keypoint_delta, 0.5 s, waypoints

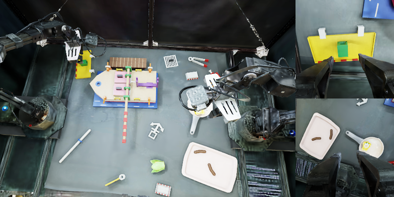R 198 612 184, -19 97 -18, -26 13 96, 28. L -322 819 520, 8 100 1, 8 1 -100, 45. Camera 899, 0 94 35, 100 0 0

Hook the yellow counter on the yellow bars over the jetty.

R537529500498509521514502534 L487504509504500497499500505
